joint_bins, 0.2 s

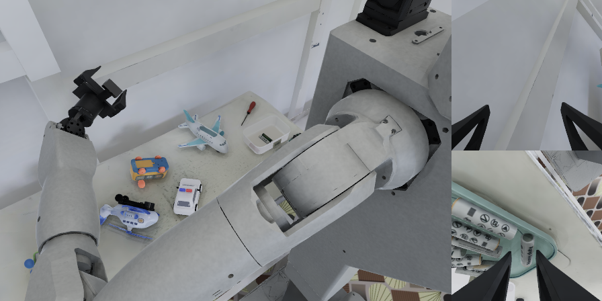R joints -42 -63 95 124 100 41 37, 310 -153 23, 20 18 -96, -69 72 -1, 29. L joints 20 68 -28 -96 22 -30 21, 642 320 382, 62 -78 -1, -50 -39 -77, 88. Camera -145 481 945, 53 -37 -76, -58 -82 0

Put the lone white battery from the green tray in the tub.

137 130 119 125 133 130 127 79 128 128 128 128 128 128 128 252
